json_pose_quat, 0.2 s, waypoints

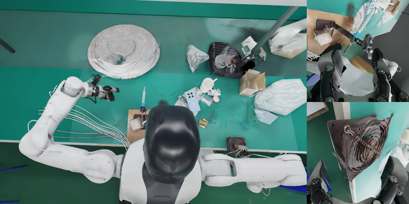R 110 -548 37, 67 0 -74, 74 1 67, 110. L 399 269 293, 15 -77 -62, 39 -53 75, 52. Camera 20 40 1330, 31 0 -95, 4 -100 1
{"right": {"position": [0.110, -0.548, 0.037], "rotation": [0.256, 0.657, 0.661, 0.256], "gripper": 0.110}, "left": {"position": [0.399, 0.269, 0.293], "rotation": [0.435, 0.875, 0.211, -0.019], "gripper": 0.052}}

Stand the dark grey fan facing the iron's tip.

{"right": {"position": [0.130, -0.545, 0.021], "rotation": [0.257, 0.658, 0.659, 0.258], "gripper": 0.109}, "left": {"position": [0.399, 0.270, 0.294], "rotation": [0.435, 0.875, 0.212, -0.019]}}
